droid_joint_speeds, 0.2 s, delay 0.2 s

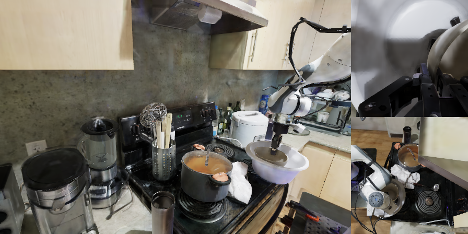R joints -35 9 -8 -136 12 137 -55, 355 -312 121, 0 17 -99, 0 99 17, 8. Camera 206 675 574, 63 -71 -31, -74 -67 3

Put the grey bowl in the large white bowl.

[0.00, 0.01, 0.00, 0.00, 0.00, 0.01, 0.00, 1.00]
